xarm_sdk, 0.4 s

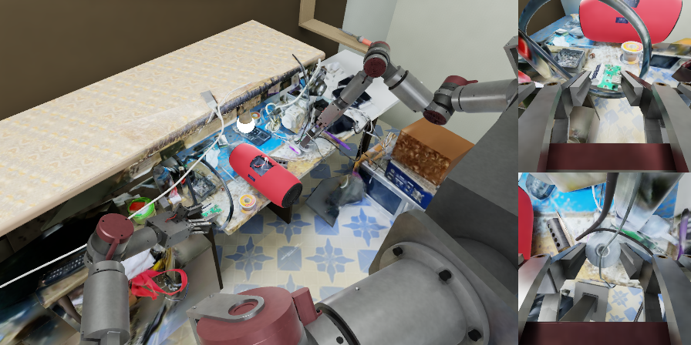R 514 -259 49, 38 23 -90, 11 -97 -20, 48. L 513 192 46, 19 -83 -53, -98 -20 -3, 45. Camera -15 476 845, 50 -46 -73, -68 -73 0
right.set_servo_cartesian([513.8, -259.2, 49.3, -167.2, -23.0, 1.4])
right.set_gripper_position(493)
left.set_servo_cartesian([513.1, 191.8, 45.8, -176.6, -58.3, -81.3])
left.set_gripper_position(458)

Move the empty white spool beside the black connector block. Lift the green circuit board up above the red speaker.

right.set_servo_cartesian([483.0, -197.3, 51.6, -174.0, -22.7, 20.6])
right.set_gripper_position(369)
left.set_servo_cartesian([477.6, 210.5, 133.6, -167.7, -53.3, -90.0])
left.set_gripper_position(209)
